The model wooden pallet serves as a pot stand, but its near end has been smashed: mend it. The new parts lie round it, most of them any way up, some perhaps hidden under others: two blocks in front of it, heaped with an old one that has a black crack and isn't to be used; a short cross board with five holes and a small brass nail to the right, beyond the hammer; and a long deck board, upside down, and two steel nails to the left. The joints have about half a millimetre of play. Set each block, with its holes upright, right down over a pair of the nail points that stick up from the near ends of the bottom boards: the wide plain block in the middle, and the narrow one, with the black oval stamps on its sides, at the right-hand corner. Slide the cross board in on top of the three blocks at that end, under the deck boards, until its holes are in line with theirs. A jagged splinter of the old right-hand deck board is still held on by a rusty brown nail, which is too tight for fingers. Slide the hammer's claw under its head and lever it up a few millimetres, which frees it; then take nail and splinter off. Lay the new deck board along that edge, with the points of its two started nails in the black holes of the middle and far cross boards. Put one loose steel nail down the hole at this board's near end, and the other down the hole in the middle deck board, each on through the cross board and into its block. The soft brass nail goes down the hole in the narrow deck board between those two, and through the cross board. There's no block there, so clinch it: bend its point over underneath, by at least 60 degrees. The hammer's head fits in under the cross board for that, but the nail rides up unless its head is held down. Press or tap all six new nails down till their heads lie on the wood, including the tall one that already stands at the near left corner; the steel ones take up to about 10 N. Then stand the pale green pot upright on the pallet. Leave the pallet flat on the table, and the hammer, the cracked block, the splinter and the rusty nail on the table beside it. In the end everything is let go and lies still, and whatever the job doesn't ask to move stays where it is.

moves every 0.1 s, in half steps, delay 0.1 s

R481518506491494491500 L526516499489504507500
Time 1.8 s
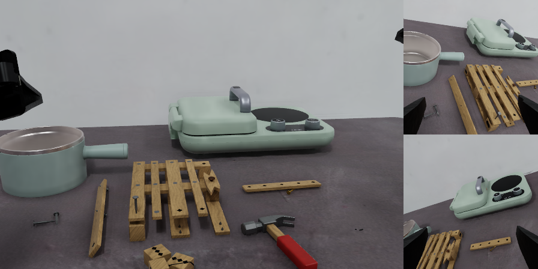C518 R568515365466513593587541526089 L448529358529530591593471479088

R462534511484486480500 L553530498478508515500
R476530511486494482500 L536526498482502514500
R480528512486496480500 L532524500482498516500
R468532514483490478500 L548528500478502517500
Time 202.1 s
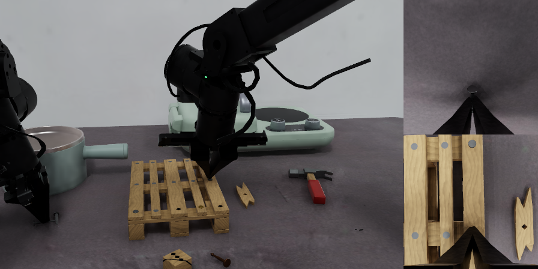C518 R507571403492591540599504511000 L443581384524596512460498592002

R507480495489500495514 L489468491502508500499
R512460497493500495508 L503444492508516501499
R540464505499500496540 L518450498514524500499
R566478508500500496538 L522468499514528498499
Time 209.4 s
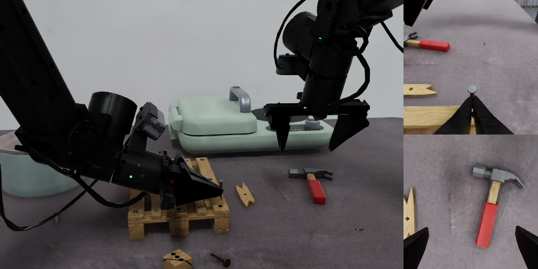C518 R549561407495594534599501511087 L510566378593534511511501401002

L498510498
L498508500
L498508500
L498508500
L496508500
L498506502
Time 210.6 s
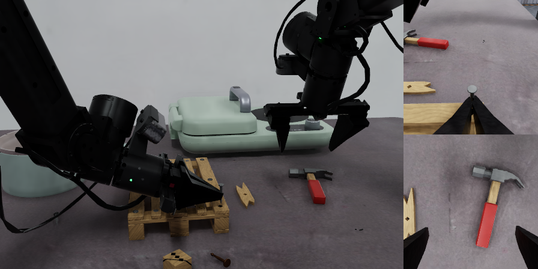C518 R549561407495594534599501511087 L510568378593535511511501401002

L500512500
L500510502
L500504502
hold
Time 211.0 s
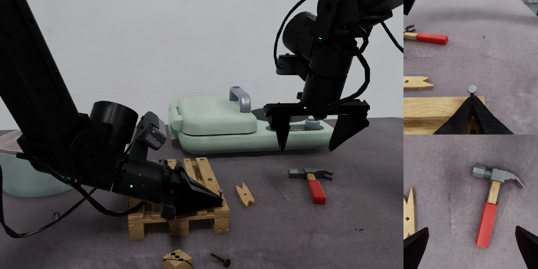C518 R549561407495594534599501511087 L510570378593535511512501401002

hold
hold
L500498500500500500514
L500500500500500500513
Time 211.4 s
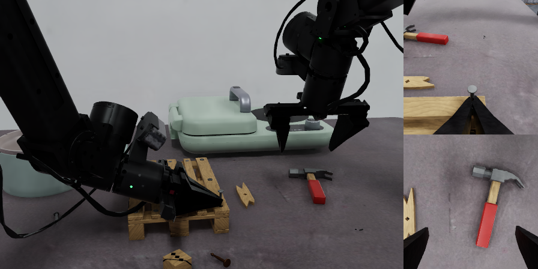C518 R549561407495594534599501511087 L510570378593535511512501401004

L500500500500500500508
hold
hold
hold
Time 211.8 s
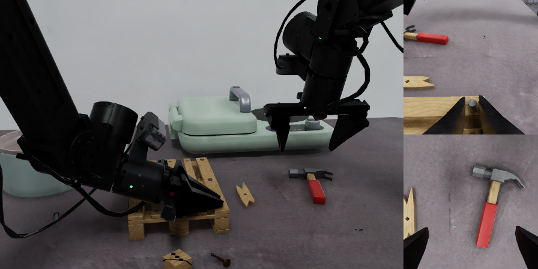C518 R549561407495594534599501511087 L510570378593535511512501401013

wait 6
L496482500499500508500
L492466499498500514500
L498472500497500526495
L502494498493500537495
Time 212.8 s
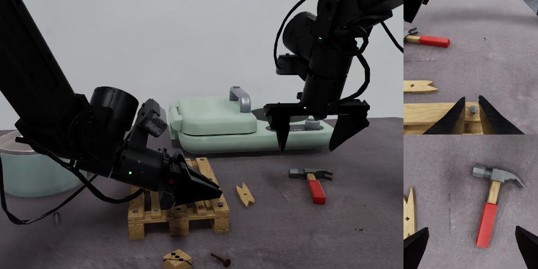C518 R549561407495594534599501511087 L509566379591540512512502401012

L502508496491498543495
L503510494490498545500
L500518496491498537495
L500526496494500532500
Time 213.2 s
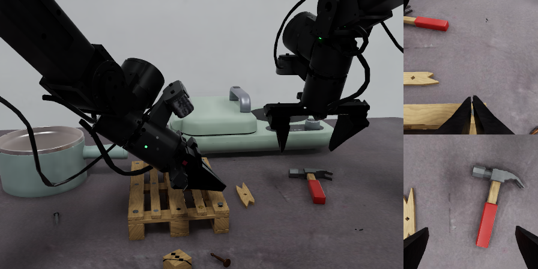C518 R549561407495594534599501511087 L511565379578562510512502401001

L499524496496500520500
L499510496497500510500
L500510500
L502516500
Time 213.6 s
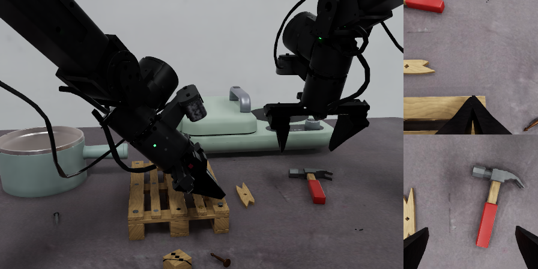C518 R549561407495594534599501511087 L511568378570571509512501401000

L498522500
L492522497
L488526497
L485534494
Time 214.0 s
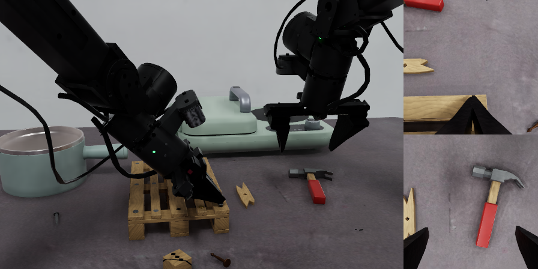C518 R549561407495594534599501511087 L511570379571569509511501401000

L487532494497498506500
L485532494495498505500
L483536494495498509500
L481540492495496509500
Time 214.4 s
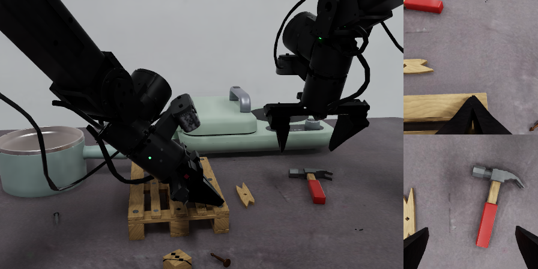C518 R549561407495594534599501511087 L510571379574566509509503400000

L477544491495496511500
L475548493494494513500
L473552493492494517500
L473552493492494519500
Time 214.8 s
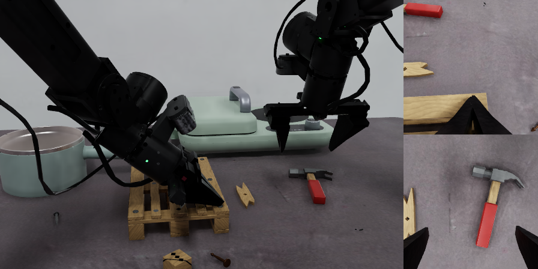C518 R549561407495594534599501511087 L510571379577563509508504400000

L473552493492492519500
L473552493491490521500
L473552493491490521500
L473552493489490521500
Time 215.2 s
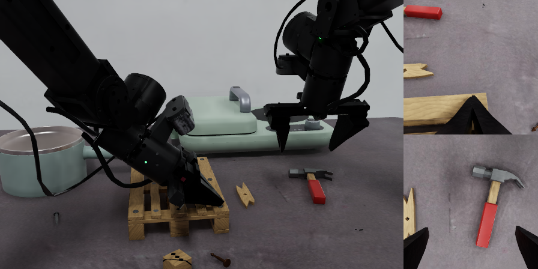C518 R549561407495594534599501511087 L510571379578562509507505400000

L473552493489490521500
L473552493489490521500
L473552493489490521500
L473552493489490521500
L473552493489490521500
L482530496489490521500
L490508497489490521500
L490486499489490521500
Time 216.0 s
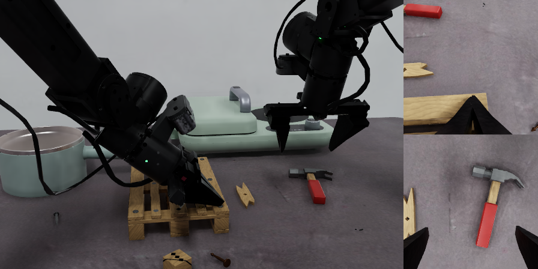C518 R549561407495594534599501511087 L510571379577563508508504400000

L490464499490490515500
L474468501488480515514
L457482503486472518507
L445500505481466522500
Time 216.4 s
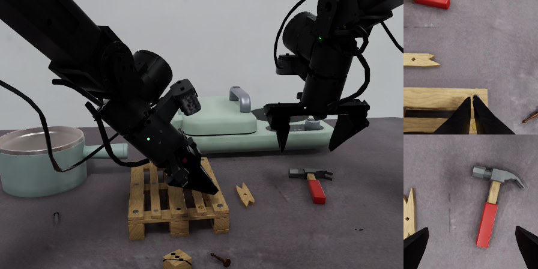C518 R549561407495594534599501511087 L507566379567573511517500401006

L443504507481464522500
L445502507481464520505
L445502507481464520505
L443502505483462520506
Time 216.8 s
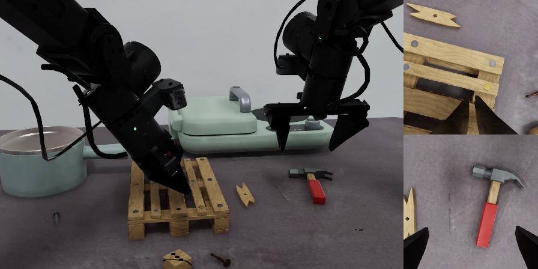C518 R549561407495594534599501511087 L496567381553583516539493408008

L443502505483462522500
L443500505483464522505
L443502507483464522500
L441506505481464522500
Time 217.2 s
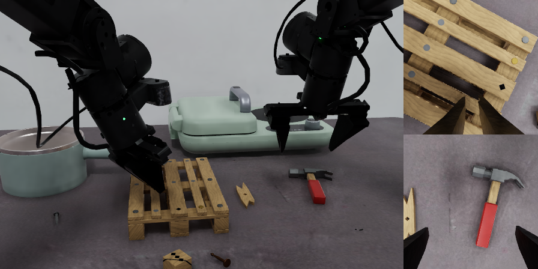C518 R549561407495594534599501511087 L486567382537591518559492420014

L441506503481464522500
L441504503481462522500
L443502501483462522500
L441502501483464522500
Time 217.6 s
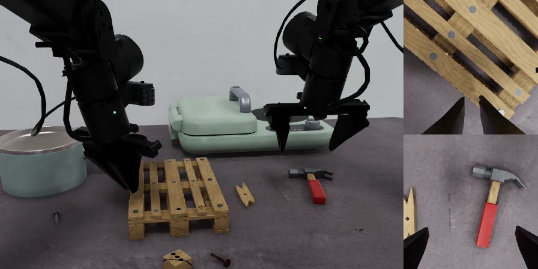C518 R549561407495594534599501511087 L475568384520597515576494436014

L441504501481464522500
L441504501481462522500
L442504499481462522500
L440502499483464522500
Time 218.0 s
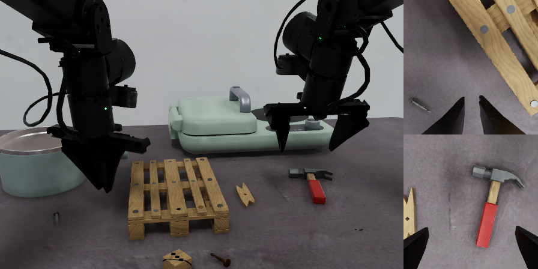C518 R549561407495594534599501511087 L466568385506599508588499452014

L440502499483464524500
L444500499483466522500
L452500496486470518500
L460500495488476517500
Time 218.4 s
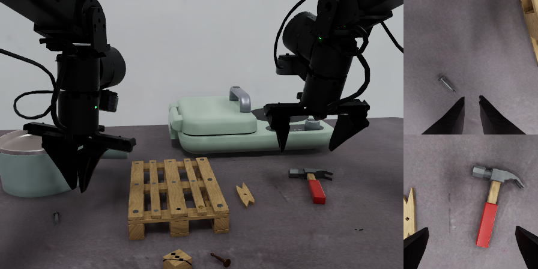C518 R549561407495594534599501511087 L455569386491600497596508474014

L476500495491486511500
L480500496493488509500
L480498498493488509500
L478498497493486509500
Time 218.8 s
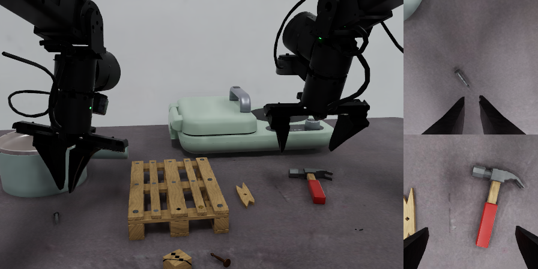C518 R549561407495594534599501511087 L450569386485599492598513482014

L478500495493488509500
L480500496493488509500
L480498496493488509500
L482498496495490509500
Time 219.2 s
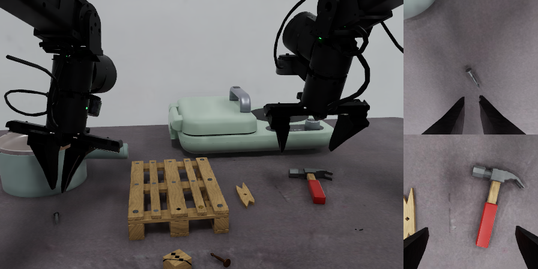C518 R549561407495594534599501511087 L448569387483598488598516488014

L489498495495494507500
L493498495498498504500
L495498495
L497500496
